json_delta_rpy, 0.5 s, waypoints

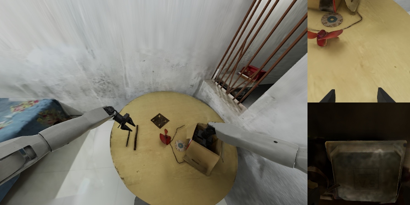R 500 -358 57, 1 0 -100, 55 83 1, 89. L 514 222 235, -32 -79 -53, -93 37 1, 43. Base. Camera 156 62 817, 74 0 -67, 0 -100 0

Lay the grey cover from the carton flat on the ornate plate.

{"right": {"position": {"x": -3.1, "y": -0.8, "z": -20.8}, "rotation": {"roll": 2.5, "pitch": -1.6, "yaw": -0.5}, "grip": 1.00}, "left": {"position": {"x": 0.0, "y": 0.1, "z": -0.1}, "rotation": {"roll": 0.1, "pitch": 0.0, "yaw": 0.0}}}
